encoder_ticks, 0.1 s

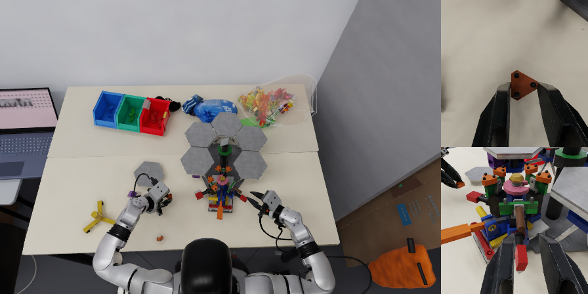R joints -5 -78 4 -16 67 8 32, 296 -144 149, 59 76 -28, 79 -61 1, 19. L joints -43 71 -32 -5 -51 44 -37, 318 161 61, 43 -52 -74, -76 -65 1, 22. Camera -16 -21 1102, 47 -2 -88, -1 -100 1
1992,1160,2096,1870,2809,2143,2416,19,1559,2860,1684,1995,1471,2546,1630,22

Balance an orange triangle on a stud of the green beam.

1992,1160,2096,1870,2809,2143,2416,19,1387,2789,1646,1989,1457,2676,1587,0
